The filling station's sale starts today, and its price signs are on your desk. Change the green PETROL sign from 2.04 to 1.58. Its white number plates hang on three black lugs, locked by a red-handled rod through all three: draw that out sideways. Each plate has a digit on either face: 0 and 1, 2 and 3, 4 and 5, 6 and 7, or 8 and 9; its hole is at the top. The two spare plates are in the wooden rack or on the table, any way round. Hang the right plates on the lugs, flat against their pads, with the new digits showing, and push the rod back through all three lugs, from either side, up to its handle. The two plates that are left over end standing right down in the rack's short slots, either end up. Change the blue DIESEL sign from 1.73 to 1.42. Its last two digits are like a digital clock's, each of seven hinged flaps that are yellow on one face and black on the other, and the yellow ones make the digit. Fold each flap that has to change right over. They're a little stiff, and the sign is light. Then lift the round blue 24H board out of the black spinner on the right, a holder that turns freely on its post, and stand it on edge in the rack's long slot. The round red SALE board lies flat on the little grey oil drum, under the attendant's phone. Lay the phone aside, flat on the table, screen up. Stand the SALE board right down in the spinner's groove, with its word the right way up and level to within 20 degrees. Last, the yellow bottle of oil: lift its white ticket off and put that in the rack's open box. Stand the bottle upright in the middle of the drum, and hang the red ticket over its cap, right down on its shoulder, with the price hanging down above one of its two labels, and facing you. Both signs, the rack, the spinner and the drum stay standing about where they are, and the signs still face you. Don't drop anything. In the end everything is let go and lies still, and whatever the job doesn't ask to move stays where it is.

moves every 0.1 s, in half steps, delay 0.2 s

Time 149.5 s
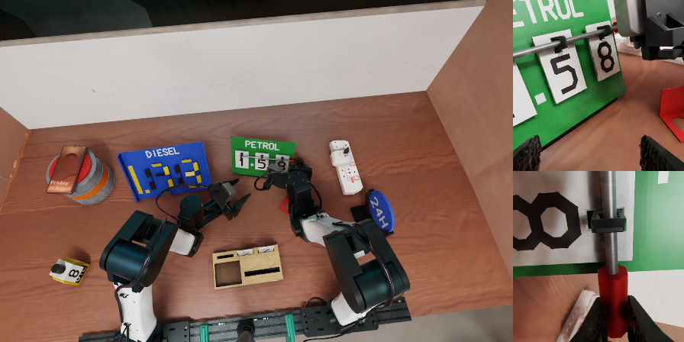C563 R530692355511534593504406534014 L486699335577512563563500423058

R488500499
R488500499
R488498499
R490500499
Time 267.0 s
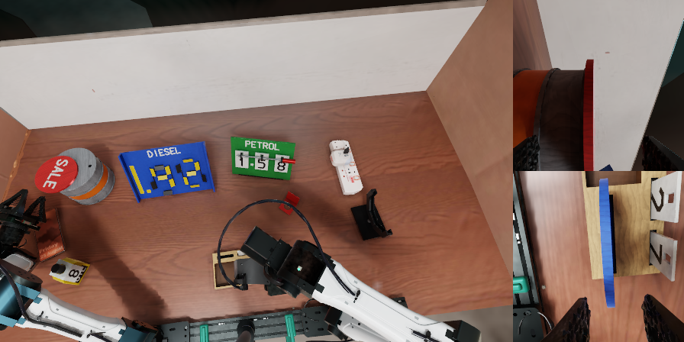C563 R505682270481598507488490599034 L331687326515501599500400501060

hold
L501500510
L502498520500502500500
L505500531
L506500535
L507500531500502500500
L503500525
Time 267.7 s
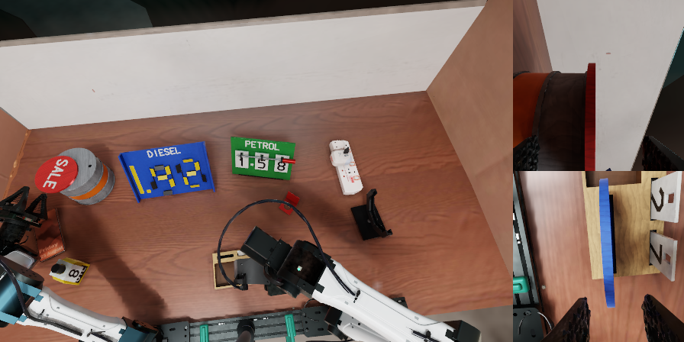C563 R505682270481598507488490599034 L332687329516501599499400501060

L502498520
L502498518
L502498520
L504498521
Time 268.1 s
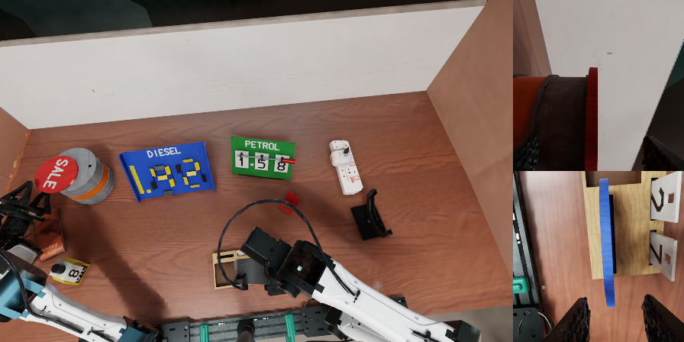C563 R505682270481598507488490599034 L333688333517501599498400501060

L502498516
L501498510
L499498506
hold
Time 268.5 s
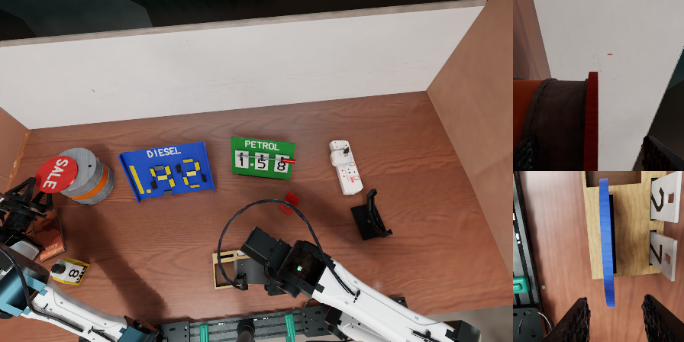C563 R505682270481598507488490599034 L333688336517501599498400502060

hold
hold
hold
hold
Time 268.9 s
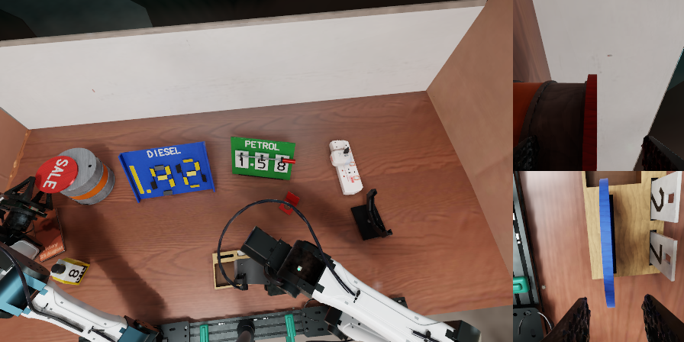C563 R505682270481598507488490599034 L333687336516501599499400501060

L500502500500502500460
L500500500500502500460
L502500500500502500461
L502500498500502500479
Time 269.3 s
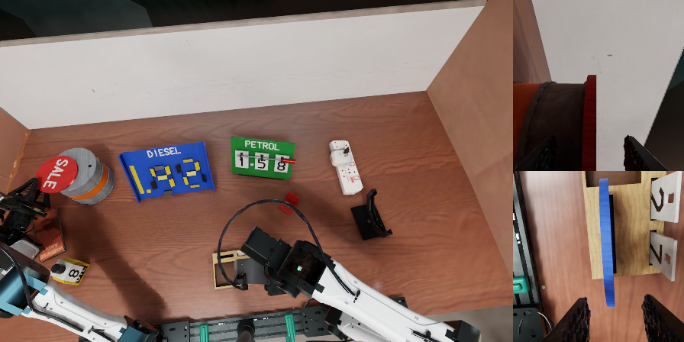C563 R505682270481598507488490599034 L333687336517501599499400501030

L502502498500500500494
L502504496500500498494
L502504496500500500494
L502504496
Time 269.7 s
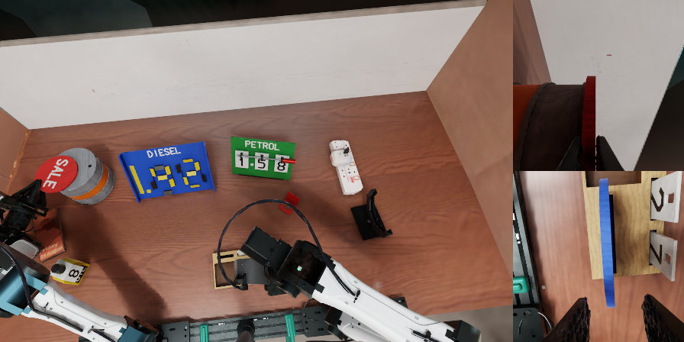C563 R505682270481598507488490599034 L333687337517501599500400501007

L502504498
L502504498
L502502498
L502504498
hold
L502504498
hold
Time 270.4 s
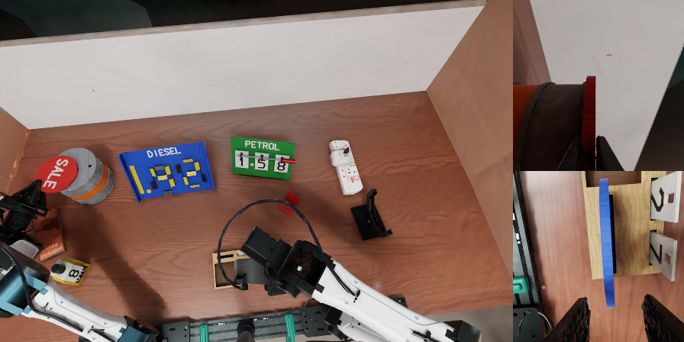C563 R505682270481598507488490599034 L333687336517501599500400501007

R491488507506502505500 L502472498
R482476514513506511500 L504442498502500504494
R476466522518510516500 L506416499503500506494
R475466525522516520500 L530402501502504504494
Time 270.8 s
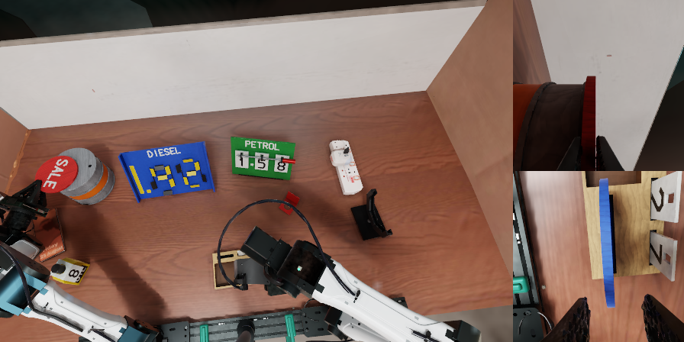C563 R505682270481598508488490599034 L333687336517501599499400501007

R477470526524518523500 L554390506500506504494
R484480520520516518500 L555394508501506506494
R490488515516516516505 L565400515501508508494
R492496515515516514505 L569414515500508504494
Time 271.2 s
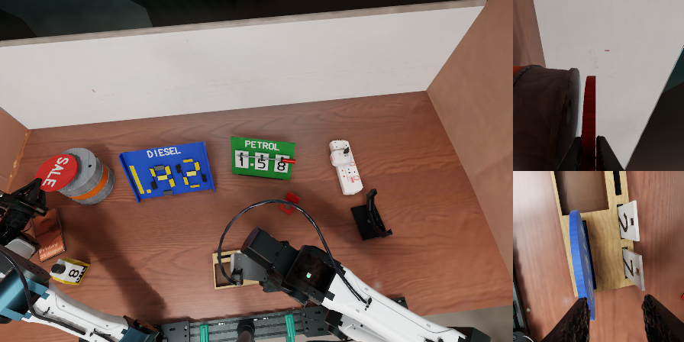C563 R500677274469593520496478597034 L338681336518505598493400506007

R488492517516518518500 L577418516498510502494
R495496512511514511500 L557424514501506506494
R495496510511514511500 L559426512501508506494
R493494511512516515500 L565432511498508504494
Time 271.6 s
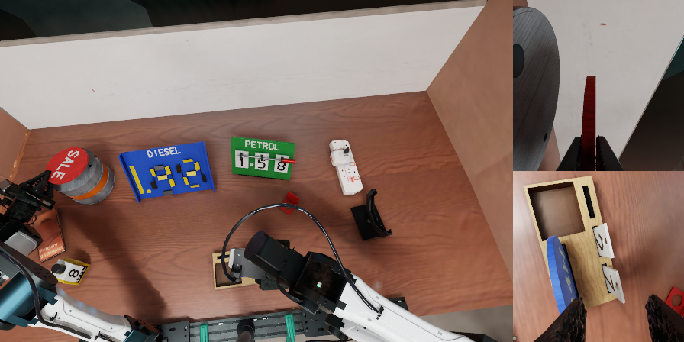C563 R498674277461587531506469595039 L349675339525508597489401511007

R491490513514518520500 L581434515494510501494
R497496510509514513500 L565432513499508506494
R497496510509514513507 L565434509501508508494
R493494511508516517507 L570444506498510504494
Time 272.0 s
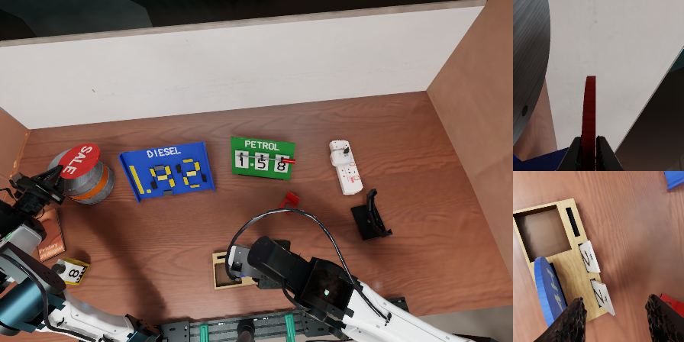C563 R495671279455580540516463592039 L360672341530513595485403518007

R491488511510516521500 L582448507494512501494
R497494508506514515500 L566446507499510506494
R497492506506514515500 L566446503499510508494
R493486507508514519500 L573452498495512506494
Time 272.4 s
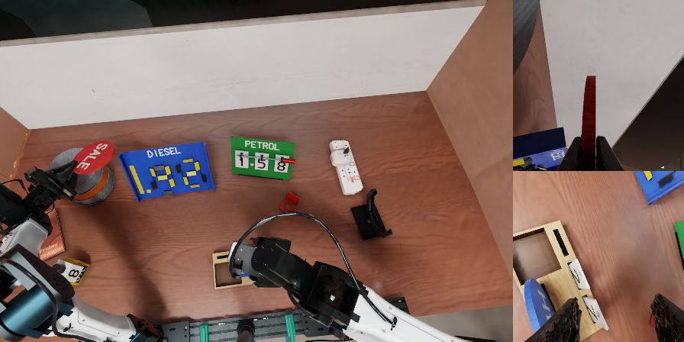C563 R494668281449572547525461588045 L371669343536518591483405526007

R491478509511514525500 L587454497494514503494
R497486508508512517500 L566450499501512506494
R497500514505510513500 L567452495501512506494
R490510521503510510500 L572460490496512504494
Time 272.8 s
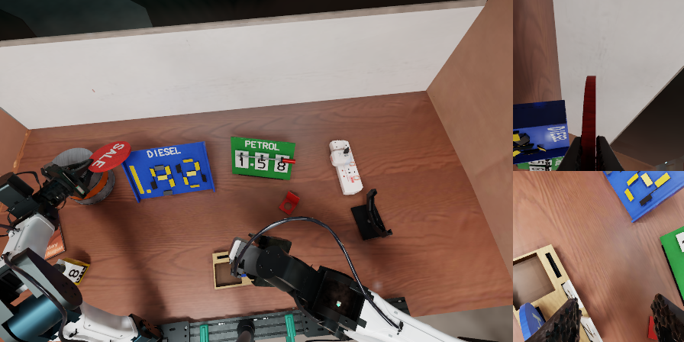C563 R492664283443563553535460585045 L383668343543524587482408534007

R487514527501512510500 L588462489492516503494
R493518523500510504500 L569456493499514506494
R500520516498508500500 L565450491501514508494
R503518508498506498500 L570448487499514506494
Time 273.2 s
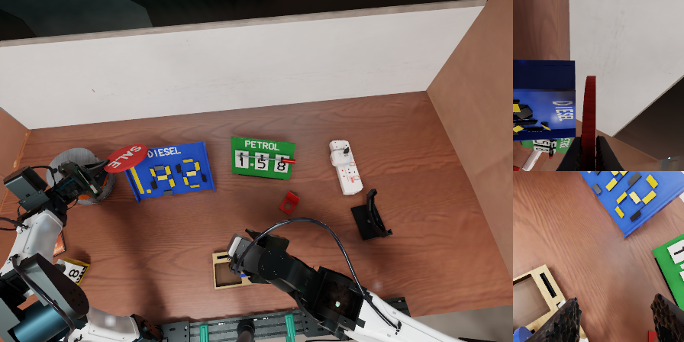C563 R489662285440556557540460582045 L395669342550530581483412544007

R501514506 L584442487499518508494
R502514504 L588440483499520508494
R504514504498506498500 L585444481499520508494
R504512504 L581444481501520508494
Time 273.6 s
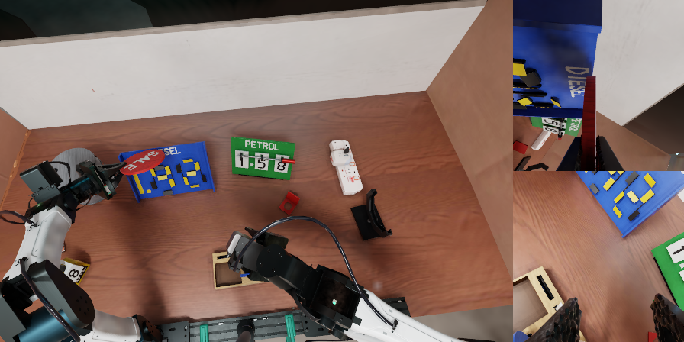C563 R489663286440556558541460582045 L408669339557537573485417554007

R502506502 L555440490507516509494
R500504500 L556442486507516509494
L561444478503518508494
L576446470499522506494
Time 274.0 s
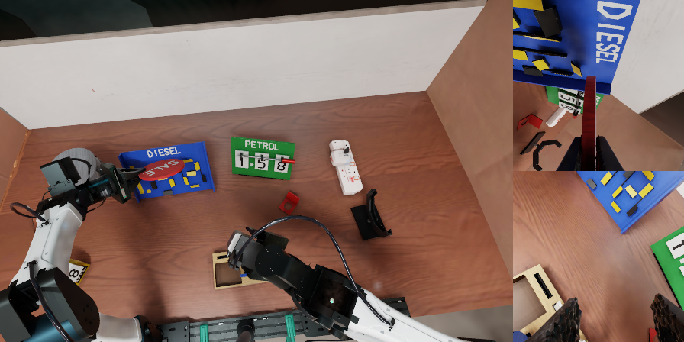C563 R489665287442557559543460581045 L420670335565543563490423563007

L556442484507518507494
L552444482507518507494
L559448472503518506494
L572450464499522506494
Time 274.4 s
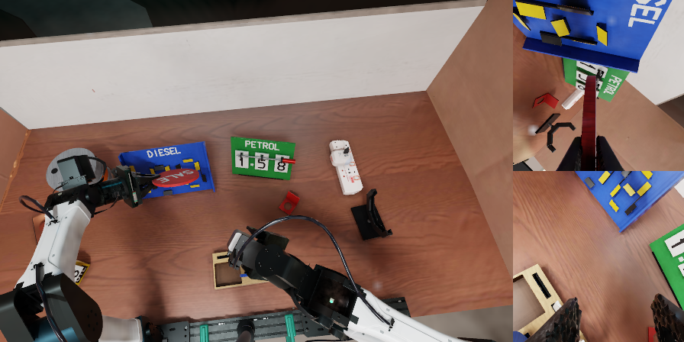C563 R489665287443557559544460581045 L431671329570549552497430571007

L553446478508518505494
L549450475506518505494
L554454466502520504494
L565456459500524504494
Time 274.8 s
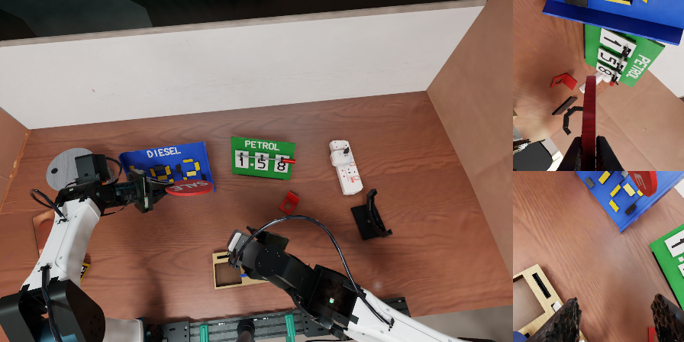C563 R489665287443557559544460581045 L441672323575554539505436577007

L567462459498528504494
L563468458495528506494
L552474469498524504494
L549484473496524504494
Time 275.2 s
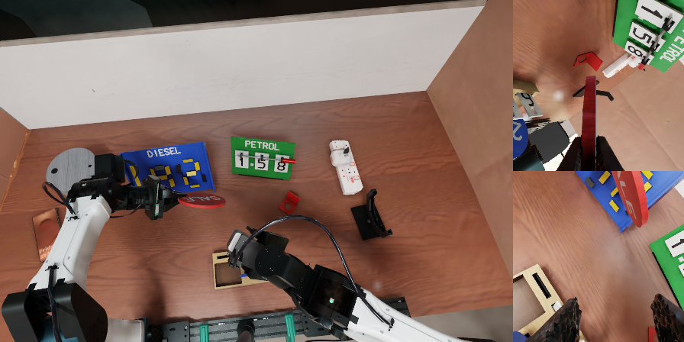C563 R489665287443557559544460581045 L451672314578558522517446582007

L547488475494524503494
L545492477494524503494
L534486486498518502494
L526488497500514500494
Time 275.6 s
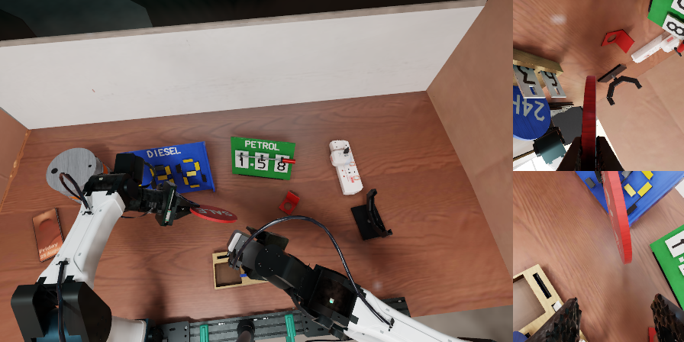C563 R489665287443557559544460581045 L459674307579562506530454584007

L522492502500512500494
L522494504500510500494
L520492504500508498494
L518486504502508498494
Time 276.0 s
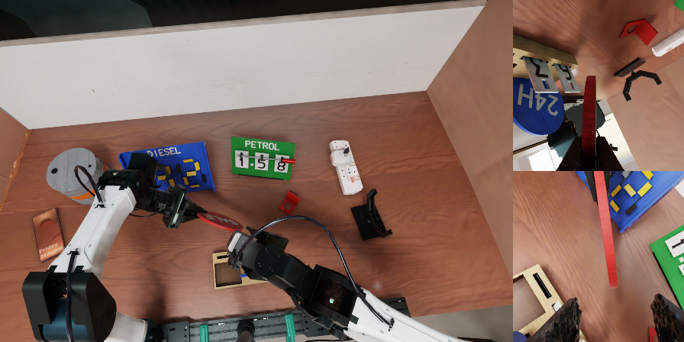C563 R489665287443557559544460581045 L463677304578563496537459583007

L515486506500506498494
L515486506502506498494
L515488506500506498494
L513484505502506498494
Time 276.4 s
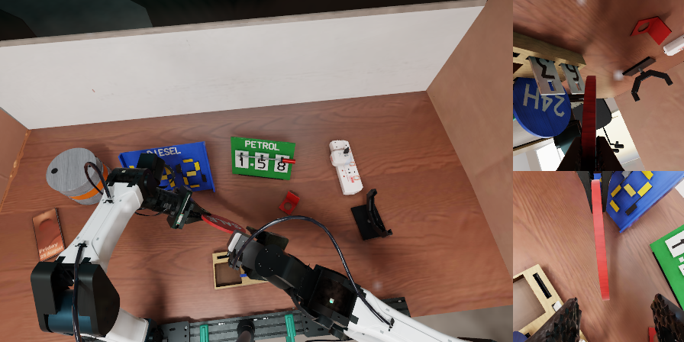C563 R489665287443557559544460581045 L465679303577563491541462583007

L511480509
L509476511506502497494
L507474511506500497494
L507474509504500496494
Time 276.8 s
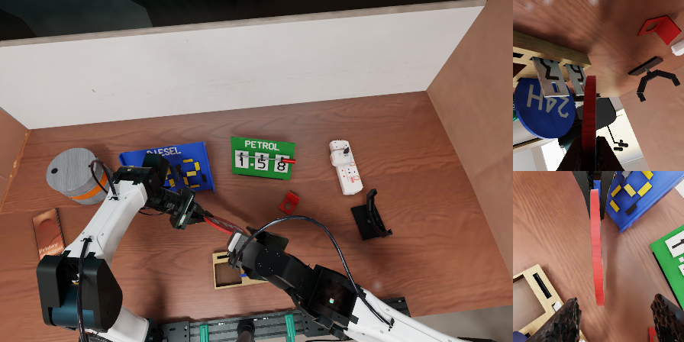C563 R489665287443557559544460581045 L466680303576564488544464582007

L507474509504500496494
L505478507
L504486504
L504490500
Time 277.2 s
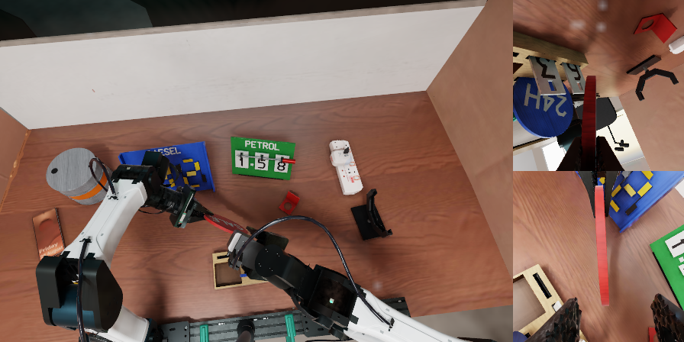C563 R489665287443557559544460581045 L467679303576564488544462582007

L504492500
L504492500
L502492500
L502494500
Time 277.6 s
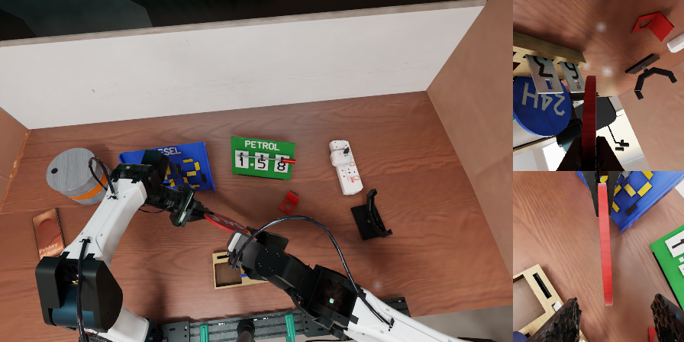C563 R489665287443557559544460581045 L467678304576564489544462581007

hold
hold
hold
R491510511
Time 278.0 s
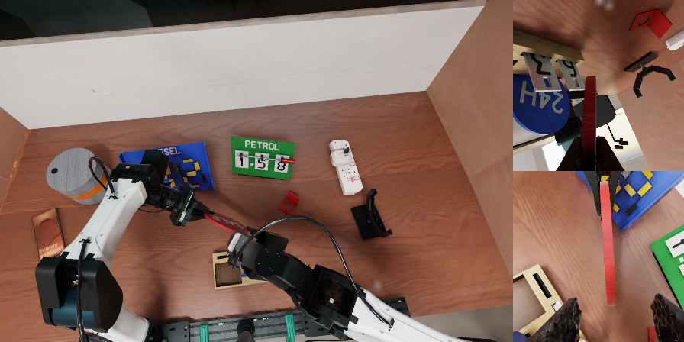C563 R489665287443557559544460581045 L467677304577563489543462582007

R482516518
R484522518
R488524517
R492516517
R494514517
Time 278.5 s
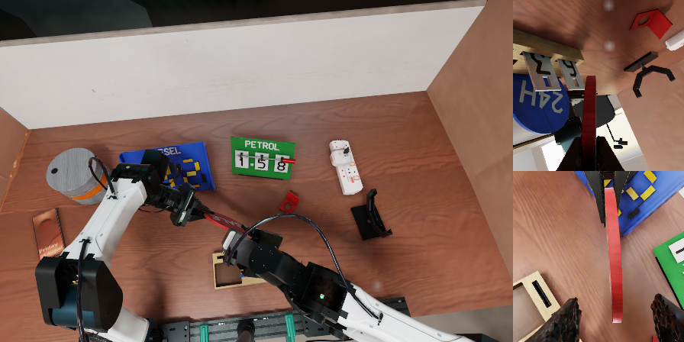C563 R486667289442556559543460581045 L467677304577563489543462582007

R498514516
R498512516
R496512516
R496512516
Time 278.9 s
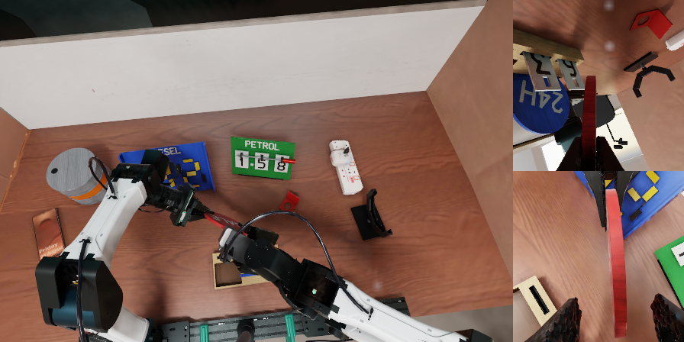C563 R484668291442556559543460581045 L467677304577563489543462582007

R497512514
R501508512
R503506508
R505504509
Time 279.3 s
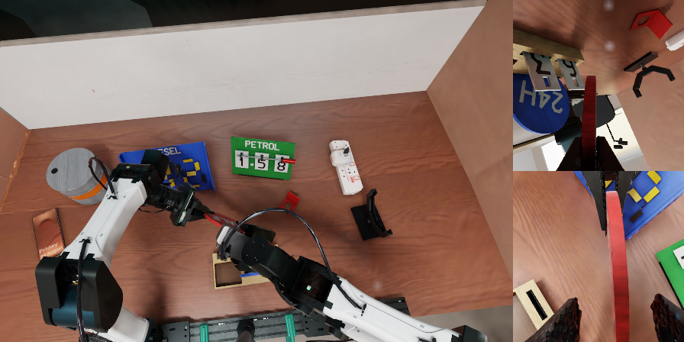C563 R482670292442556559543460581045 L467677304577563489543462582007

R505504509
R505504507
R507504507
R506502505
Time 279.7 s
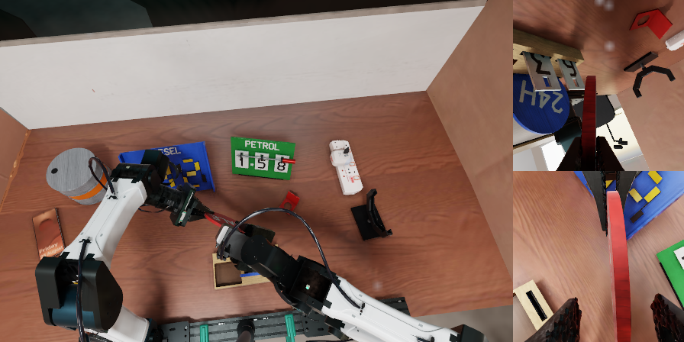C563 R482670292442557559543460581045 L467677304577563489543462582007

R504500504
hold
hold
hold
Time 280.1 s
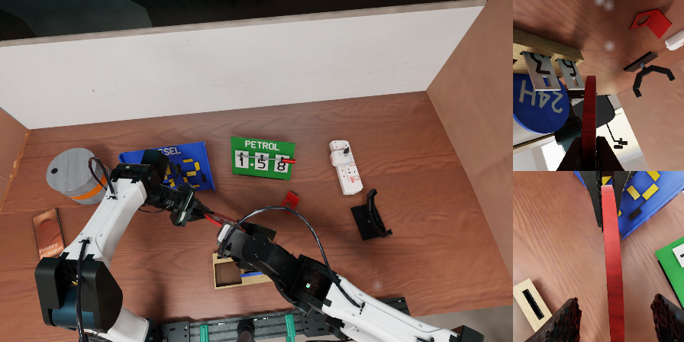C563 R483671293443557559544460581045 L467677304577563489543462582007

hold
R500500500500500502460
R500498500500500502460
R500500500500500502478
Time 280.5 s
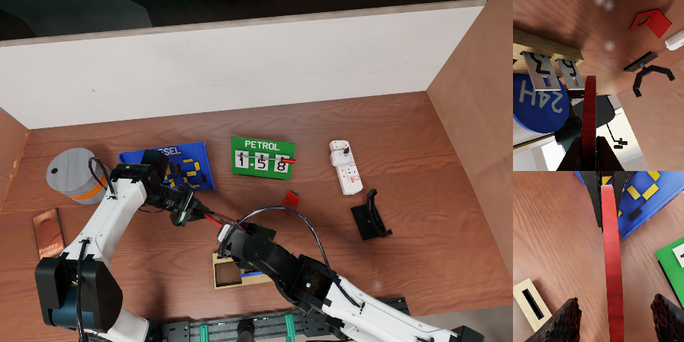C563 R483671293443557559543460581034 L467677304577563489543462582007

R500500500500500500494
R500500500500500500494
R500498500500500500494
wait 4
L496502502500500500540
L494502503500498500540
L485498504498498500525
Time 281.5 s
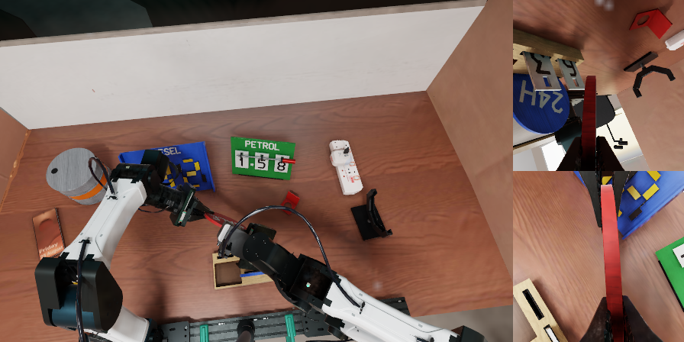C563 R483671293442557559543460581007 L467677304577563489543462582014

L477492504
R498486500502500504494 L469484507
R498474500503500506494 L461484512504498500500
R525474515502508500494 L456484513
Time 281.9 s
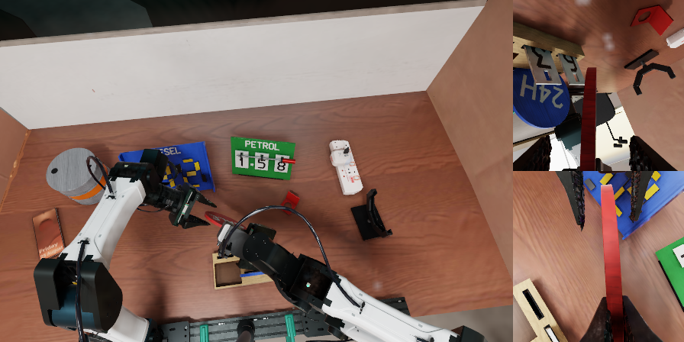C563 R483671293442557559543460581007 L467675303577562488543463582045

R551472532500516496494 L455486511
R550464538500516498494 L461492510
R550454542502516498494 L471506511
R552456544500518496494 L481518508
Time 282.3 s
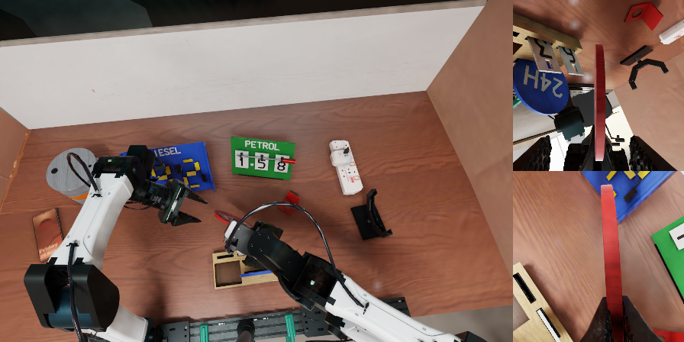C563 R489673295449562560546461580007 L462669304578562490542461582045

R559460549499520494494 L485522506
R536462536500512498494 L485524506494502503500
R539462534500512498494 L485524506494500503500
R549468533494514495494 L485526508494500503500
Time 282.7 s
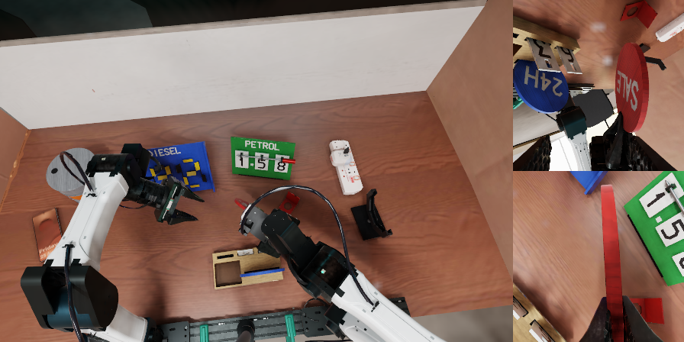C563 R501671302461567563553461575007 L460667304578562491543459581045

R562466543493520493494 L487524507496500504500
R537466534498512498494 L490516503
R537466530498512498494 L494508499
R552468526494514495494 L496504500
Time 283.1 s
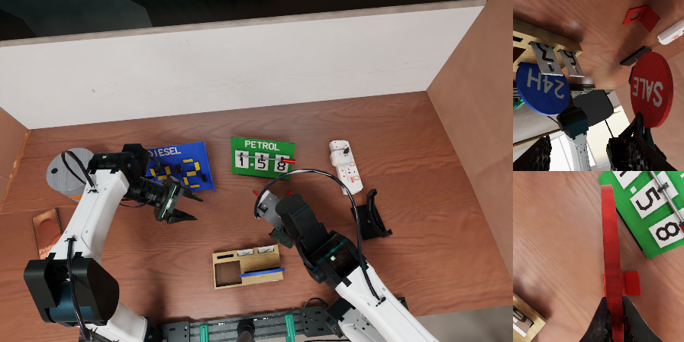C563 R511670307472573562560462571007 L459670305578562489543461581045

R565466533492520495494
R569464534492522497494
R571464530492522497494
R568466525492520497494
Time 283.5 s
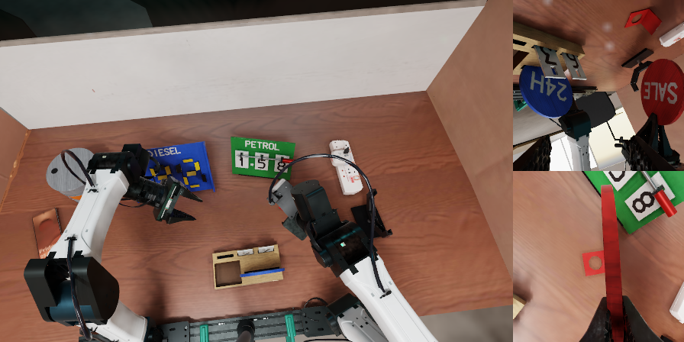C563 R522668310483579559566465566007 L458670305577563489544461581045

R568466523492520499494
R572468520490520499494
R569470517490520501494
R569470513490520501494
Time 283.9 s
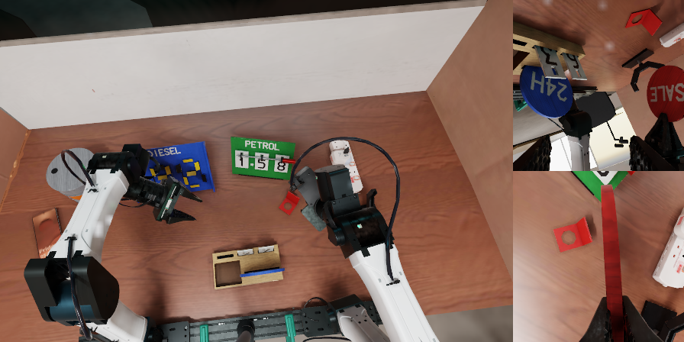C563 R536666313494584553575469558007 L458670305577563489544461581045

R571470512490520503494
R567470511492518503494
R570472508491520505494
R572472504489520507494
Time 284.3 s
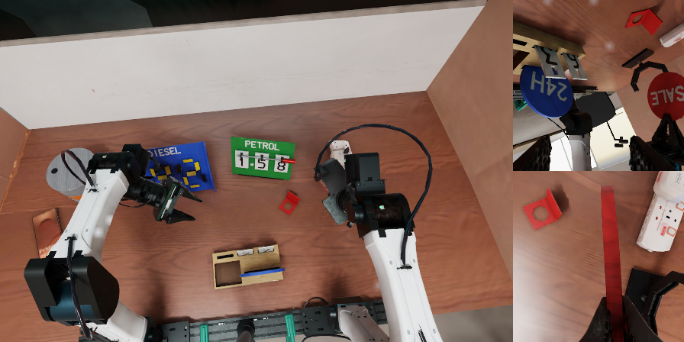C563 R550664313502590544584474548007 L458670305577563489544461581045

R566474503491520507494
R566476503493520507494
R571480498493520509494
R568480499493518509494
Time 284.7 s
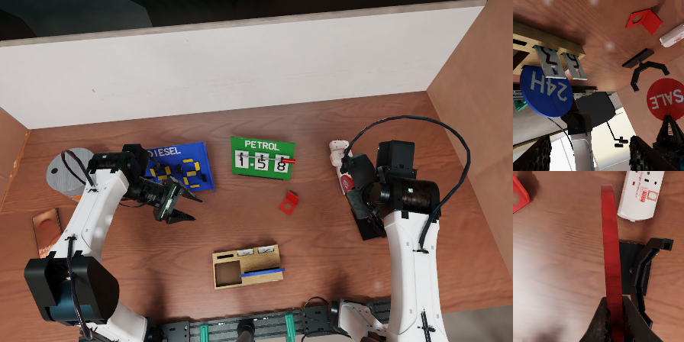C563 R563662311505594535591481537007 L458670305577563489544461581045

R568484499493518509494
R564486499495518510494
R561488498495516510494
R544488503499512508494
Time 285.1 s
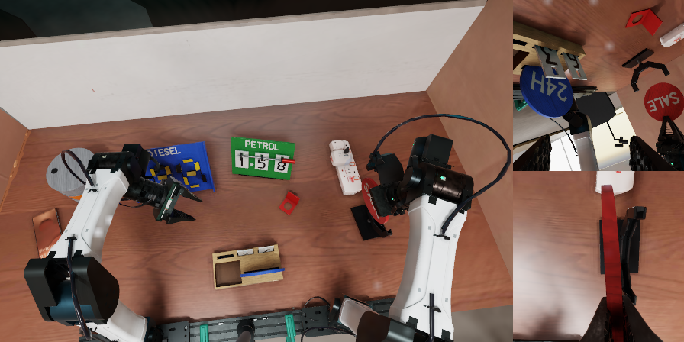C563 R575662309505596527596488524007 L458670305577563489544461581045

R529500509502506504494
R517510510502502504494
R513516509
R511520509502500504494
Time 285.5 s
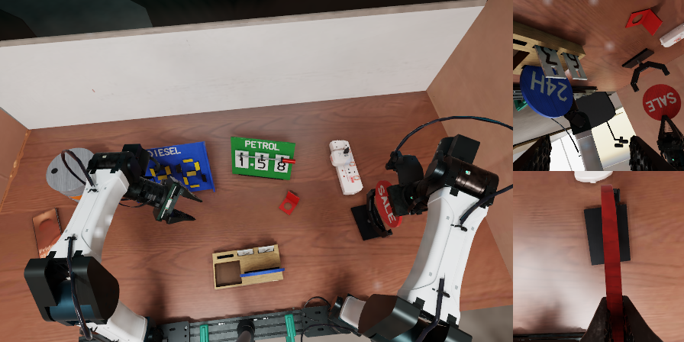C563 R583662307504597523598493516007 L458670305577563489544461581045

R508524505
R506526503497500506494
R506524503
R506524503497500506494
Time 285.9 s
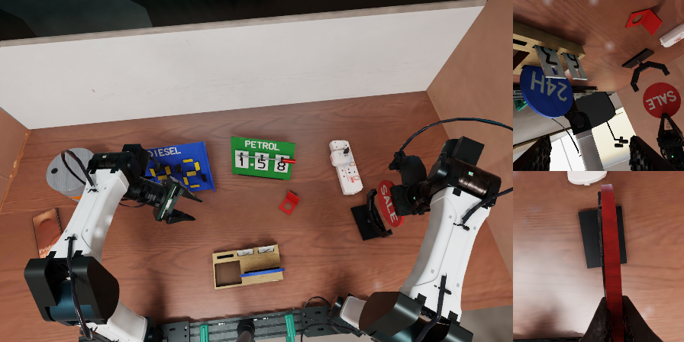C563 R585664308504597524599493514007 L458670305577563489544461581045

R504522504
R502518504
R500514504
R500510504
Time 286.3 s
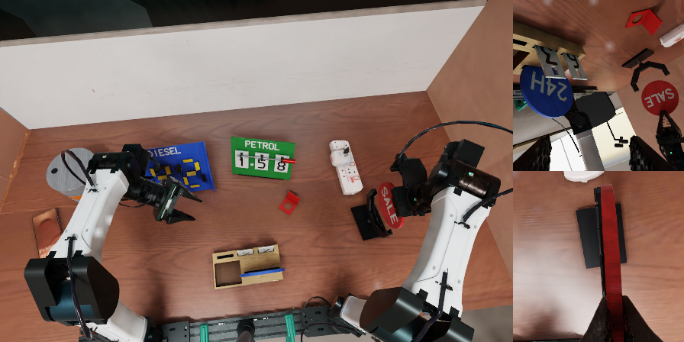C563 R586666308503597523599494513007 L458670305577563489544461581045

R500510504
R500510504
R498508504
R498504502
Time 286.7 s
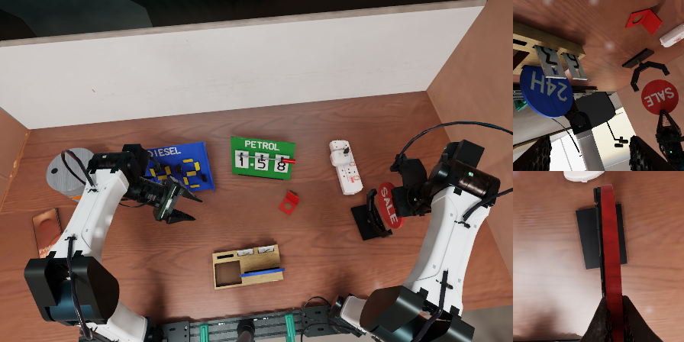C563 R586667308502597523599495514007 L458670305577563489544461581045

hold
hold
hold
R500506502498502500494
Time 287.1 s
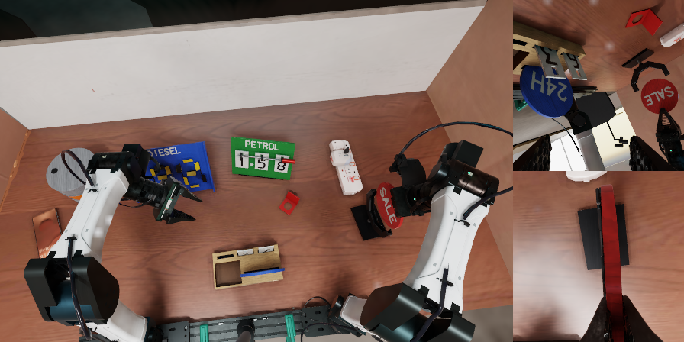C563 R586667308501597523599496514007 L458670305577563489544461581045

R502510502496502502494
R502514502494502503494
R502516502494502503494
R502514502494502503494
R500514502494502501494
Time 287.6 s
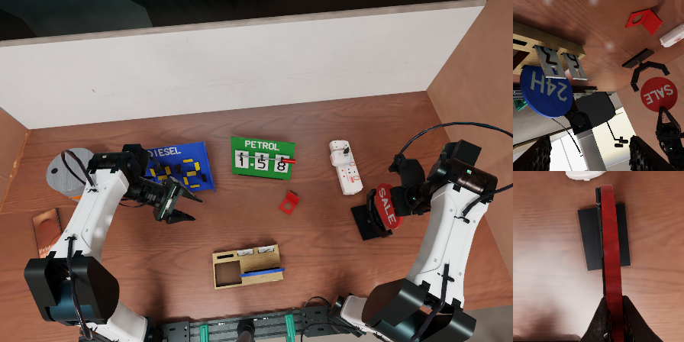C563 R586669309500598521599497514007 L458670305577563489544461581045

R502514502494502501494
R500514502494500503494
R502514502494500503494
R502514502494502503494
